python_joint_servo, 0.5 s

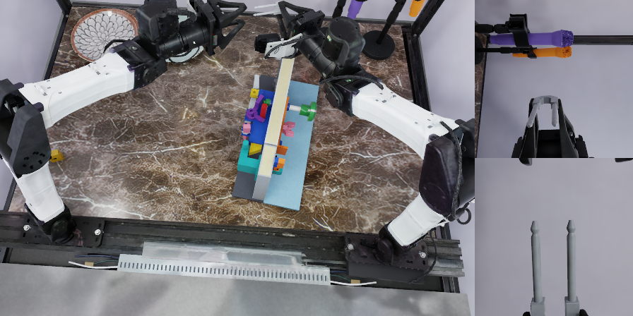R joints 36 98 70 27 -3 -86, 454 -100 321, 81 58 -2, 6 -5 100, 27. L joints -40 107 88 16 16 -89, 418 -8 338, 55 -83 -6, 4 -4 100, 39. Camera -156 -26 926, 39 1 -92, 6 -100 2
right.servo_j([0.629, 1.708, 1.224, 0.470, -0.056, -1.508])
right.gripper.move(0.027)
left.servo_j([-0.696, 1.871, 1.528, 0.277, 0.288, -1.560])
left.gripper.move(0.039)

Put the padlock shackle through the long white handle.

right.servo_j([0.626, 1.707, 1.226, 0.477, -0.064, -1.506])
right.gripper.move(0.017)
left.servo_j([-0.696, 1.878, 1.529, 0.275, 0.288, -1.561])
